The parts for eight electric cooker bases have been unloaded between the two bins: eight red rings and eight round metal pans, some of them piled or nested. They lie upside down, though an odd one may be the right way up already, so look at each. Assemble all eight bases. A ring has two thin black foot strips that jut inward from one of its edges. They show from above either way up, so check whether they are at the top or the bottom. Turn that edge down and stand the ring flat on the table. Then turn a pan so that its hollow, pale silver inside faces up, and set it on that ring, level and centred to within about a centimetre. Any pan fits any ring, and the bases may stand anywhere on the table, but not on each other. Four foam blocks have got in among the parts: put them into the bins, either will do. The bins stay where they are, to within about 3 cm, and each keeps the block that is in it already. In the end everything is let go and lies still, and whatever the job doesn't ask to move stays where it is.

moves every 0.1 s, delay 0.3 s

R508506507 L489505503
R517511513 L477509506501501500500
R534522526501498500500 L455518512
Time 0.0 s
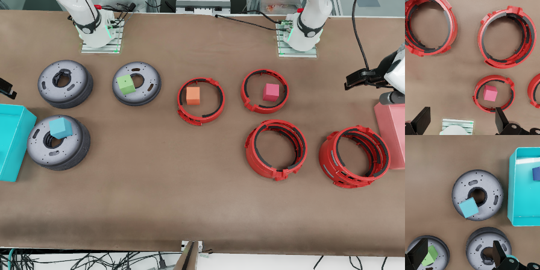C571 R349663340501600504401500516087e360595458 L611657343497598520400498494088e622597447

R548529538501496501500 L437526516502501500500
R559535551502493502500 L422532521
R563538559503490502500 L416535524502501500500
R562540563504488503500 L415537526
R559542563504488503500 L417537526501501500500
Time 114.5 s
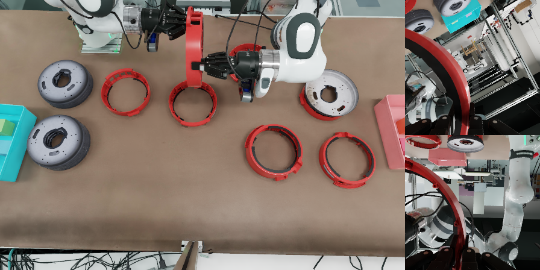C571 R494662405600500495505498600010e350594467 L489649358400501503497449414019e613598447

L500499501500500501521
R486497500 L512499501500500501509
R473496500499500500491 L524499500
R450502493495500506491 L546503496499500497500
R429506489490499512491 L565509494498500493500
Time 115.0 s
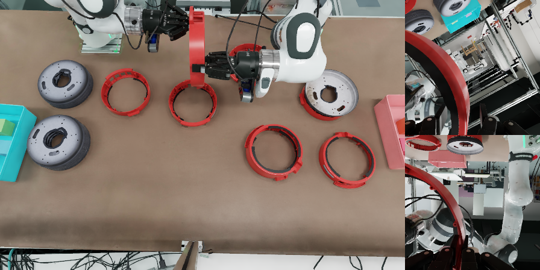C571 R495664406600501495505499600009e351594467 L489649358400501503497449414048e613598447

R417509481485497519491e438513533 L575523487495501480500
R414509476482496523491e442513537 L577534481492501470500
R420514472480494526491 L570542473491502463500
R428521471479493528491 L561545466489502460500
R434531467479491531491 L552550457489503460500
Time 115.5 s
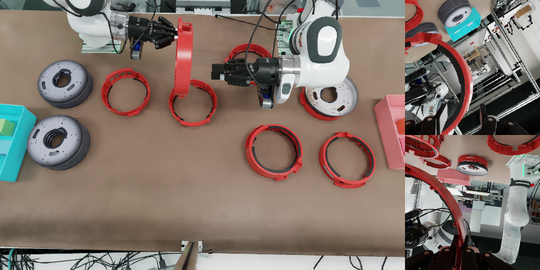C571 R479672398598518495503511599009e344595470 L506653352401511504491446417048e615597449

R437539462479489533491 L546555451489504461500
R438546456481487535491 L542562446491506461500
R441552449482486536491 L538569441492507462500
R444558444484484537491 L533573440494508462500
R447563442486482539491 L529575440494509463500
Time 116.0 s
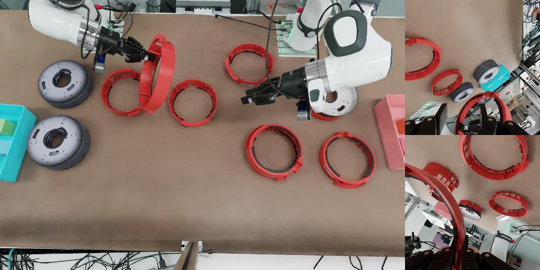C571 R455681386587549496484536592009e337597476 L528669341418557502461446425048e617597449

R449567441488478540491 L525575444496510463500
R450568441489476540491 L523574447496510462500
R453568444492474540491 L520574453498510464500
R454568446493474540491 L518574460500509466500
R459569452496475536491 L513565471501506476500
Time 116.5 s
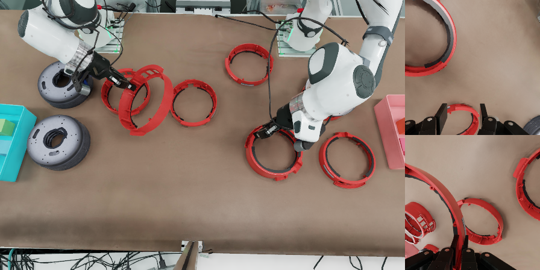C571 R432703366555584495444541573009e354594468 L546697320464593500427472438048e615607428

R463569457498478532491 L510555480501503485500
R471560469500484523491 L508534488502501493500
R478550477500491516491 L510516493502500496500
R484529485500495509491 L509504495
R488512491500498505491e500506488 L508499498
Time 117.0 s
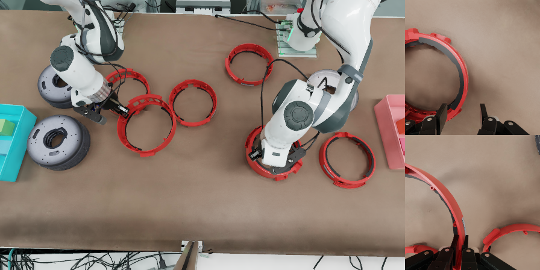C571 R419729350515599498413514547009e378599450 L549722309497600499416497446048e605622412

R490499494e491500494 L506500500
R490493495 L506502502
R489491496 L505503502
R490492499 L503503501
R493493502 L502503500
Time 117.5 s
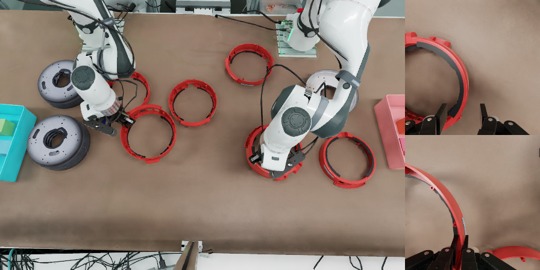C571 R417741346505600500409505540009e387606441 L551724308499600499416499446048e604624410

R496494504 L501503499
R499494505 L500502499
R500496506
R500498506
R499501505
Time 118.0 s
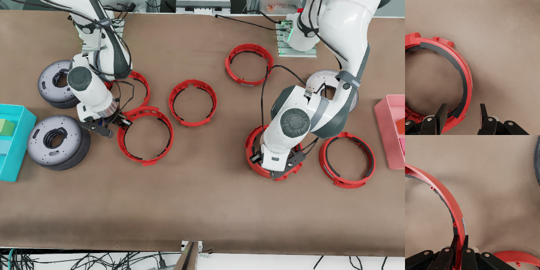C571 R414740344504600499409504540009e386605440 L552724308501600500416501446048e604625410

R499502503
R499502502
hold
hold
hold
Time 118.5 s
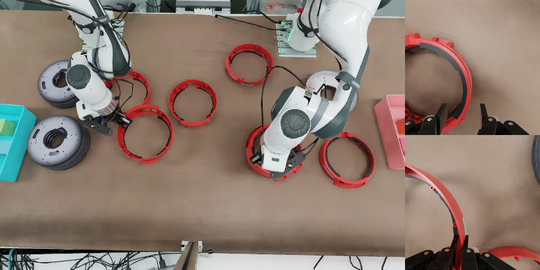C571 R414739345504600500409504541009e384604441 L552724308500600500416501445048e604625410

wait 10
R500511496499500499491 L500512500
R500522493498500499491 L500523500
R500542493 L500544500
R500560493 L499561499499501500500
R500564493 L498564498
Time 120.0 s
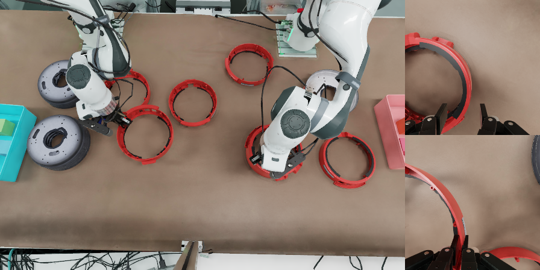C571 R414739345504600498409504541009e385605441 L552725308500600501416501446048e604626409

R499561493 L499559498
R499549492 L500544497
R501537491 L501532496
R502525492 L501517496
R502517495502499497491 L501507496
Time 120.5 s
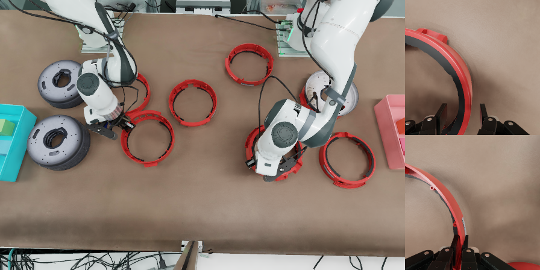C571 R413754345503600497409504542009e390610435 L551745309500600502416502446048e603632405

R502513496502499497491 L500501496
R501511495501499497491 L500500496
R501511495 L501500498
R501510495
R501510495 L501500502499500500460
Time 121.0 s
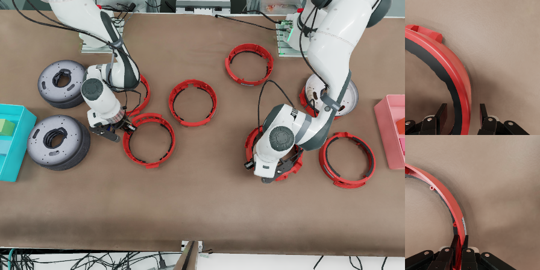C571 R413759345503600497409504542009e392613432 L552751308500600502416501446048e602635403

R502510495 L501499502500500500460
R501510495501499498527 L501499503500500500460
R500509495501500499527 L501498503501500500467
R500506497501500500527 L501498502501500500481
R501504499500500500517 L501498502501500500481
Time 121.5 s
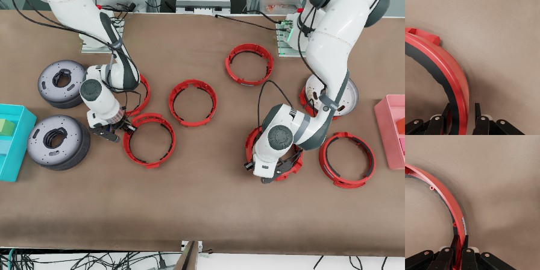C571 R414760345505600498409506542009e392613431 L551751307501600500416500446027e601635404

R500490502 L500486502500500501481
R499477503 L500473502
R500455505500500498500 L495450505501499507490
R501434509501500496500 L491432509502499512490
R513416517501501485506 L485418517503499523490
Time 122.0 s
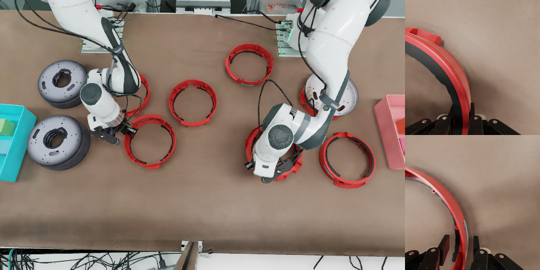C571 R414762343506600498409506541036e392615430 L552750307501600499416500446019e602634404

R525406525501501475506 L482410523504499531490
R537409534501502465505 L480409527504500535490
R542416540502502461500 L479411528503499537490
R549423543502502460500 L474413528502499537490
R555428543502501460500 L470415528502499537490
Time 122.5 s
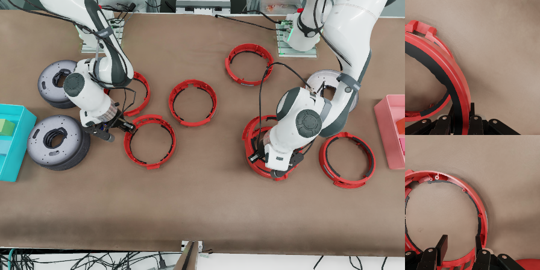C571 R422741341523597496412522543041e385607437 L545724310478598500420482443019e609622412

R562432542502501460500 L468415527502499537490
R565435541503501460500 L467414527502500537490
R567439540503500460500 L467412527502500538490
R568443538503500460500 L467410526502500539490
R567448536503500461500 L468412524502499541490
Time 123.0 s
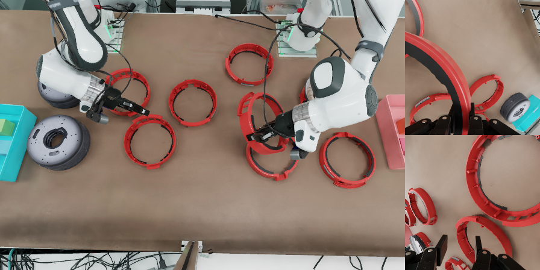C571 R445713350570571495438564546041e374599449 L535692320436576502439450439019e620608425

R567453534504499461500 L470414523501499542490
R567463529504498465500 L474422520501499540490
R569473524504498468500 L477429517501499538490
R560488517504498479500 L482440511500500532490
R552496512503497488500 L487449507499500526490
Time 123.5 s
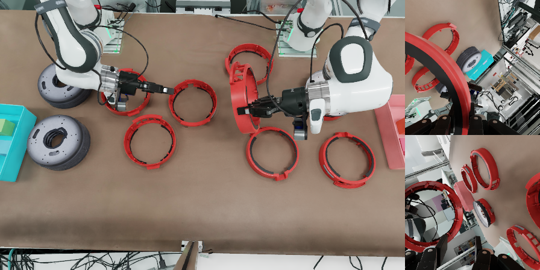C571 R473691360597523495482586547041e375599450 L522662330407536504471431434019e623602434

R534500507502497495500 L493461501498499518490
R518498505502498498500 L498469497497499512490
R507497504 L501474495497499508490
R501498505 L502475494496499507490
R500499507 L502476494496499507490
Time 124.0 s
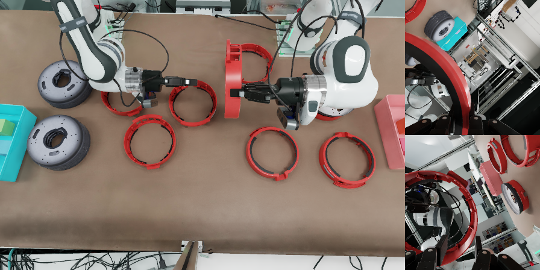C571 R493686364600500496502587549041e383603444 L516649336400507504493428431019e623601437

R500500507 L501476494496499507490
R500500507 L501480495497500505490
R500500507 L500486496498500503490
R499500506 L499490496
R498500505 L499495497
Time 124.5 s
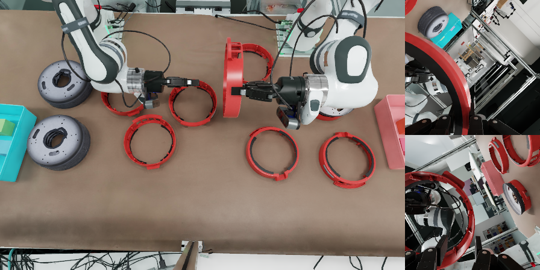C571 R494685363600499496503587549041e383603443 L516646335400502503496427432019e623601437

R497499503 L499498498
R497498502
R498498501
R498497502
R499497502
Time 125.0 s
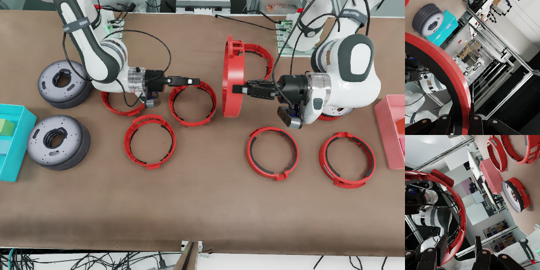C571 R494686365600499497502586550041e384603443 L516643335400500503498426433019e623601437

R499498502
R499498502
R499498502
R499499502
hold
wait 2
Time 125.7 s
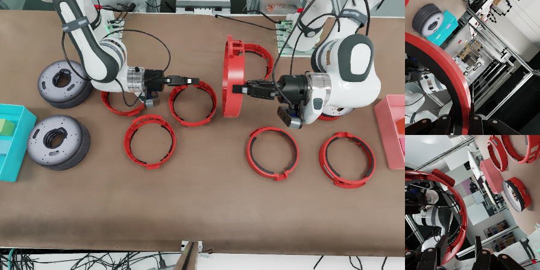C571 R494685365600499497503586550041e383603444 L516643335400500503498426433019e623601437

hold
hold
hold
hold
hold
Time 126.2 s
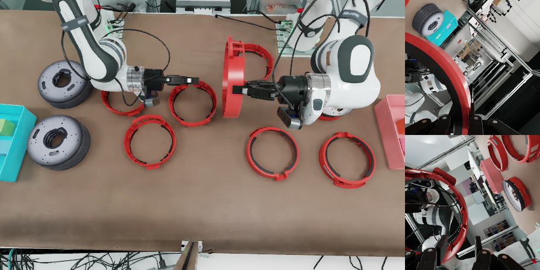C571 R494685365600499497502586550041e383603444 L516643334400500503498426433019e624601437

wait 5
R513500498499500500500
R525499498498501501500
R547498497497502501500
R565498495497503500500
R568500493498503499500
R564505490499502498500
R551510486499502498500
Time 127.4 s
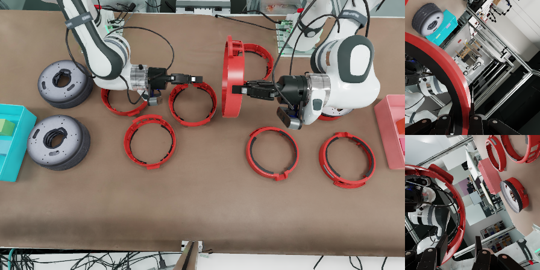C571 R499684366600502498500587549041e385603444 L516643335400500503498426433019e624601437

R541511483500503498500
R528511483501504497500
R519508485501504497500
R513507488501503497500
R509506489501503498500
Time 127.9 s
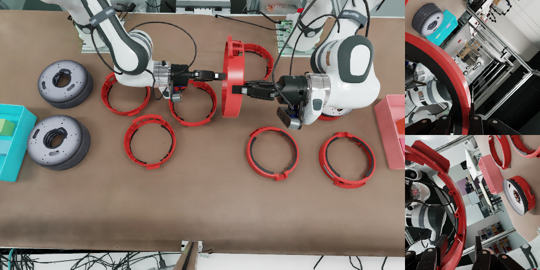C571 R517683367600503498498588547041e392606443 L516643335400500503498426433019e624601437

R509505490501503498500
R508506491501503498500
R508506493501502498460
R506506495500501498460
R504504496499501499460
